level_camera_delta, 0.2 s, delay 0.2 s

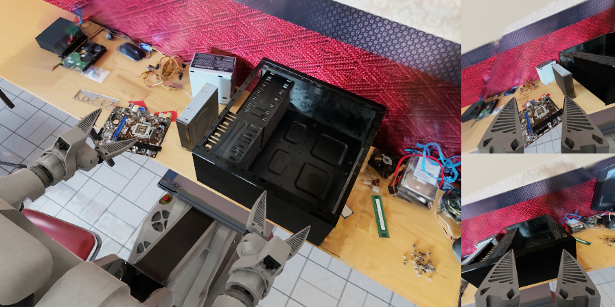R 130 753 288, 46 35 82, 78 29 -56, 119. L -321 767 549, 44 37 82, 77 32 -56, 119. Camera 957, 0 86 51, 100 0 0

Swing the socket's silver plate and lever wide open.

R543495488489493501490 L497514512493512506495
